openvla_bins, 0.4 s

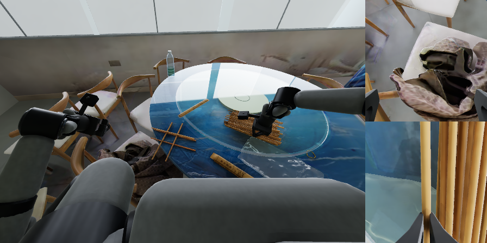R 356 65 605, -1 68 74, 50 -63 59, 5. L -361 12 525, -4 7 100, 96 27 2, 89. Base. Camera 549, 0 -70 -72

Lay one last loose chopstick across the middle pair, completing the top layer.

128 129 127 127 128 128 0 128 128 128 128 128 128 252 128 128 128
